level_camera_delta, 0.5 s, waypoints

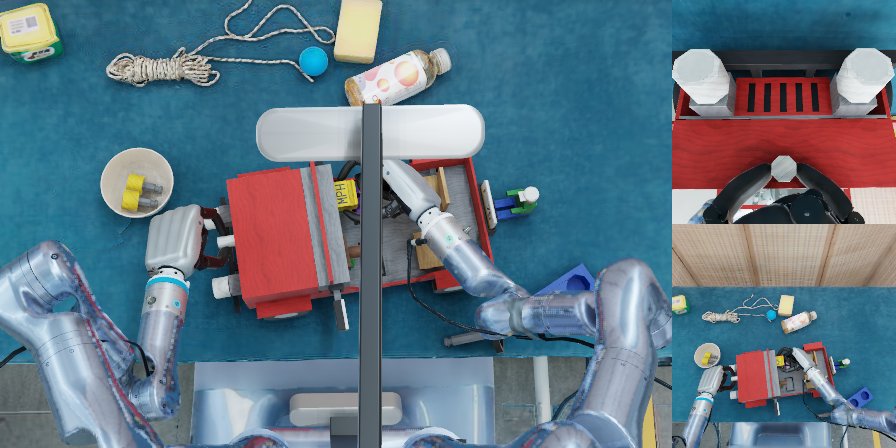R 16 1231 355, -99 0 -14, -14 -1 99, 45, tips -34 95 118, -52 129 136, -53 87 95, -55 85 65, -70 83 53. L -166 1224 282, 77 62 13, -16 -1 99, 16, tips 19 102 111, 43 111 135, 38 76 82, 48 75 63, 62 70 51. Camera 1346, 0 97 25, 100 0 0

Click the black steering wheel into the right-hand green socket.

R506487496500499499509i500501500 L503500498499500499484t500500500i500500500r500500500l500500500
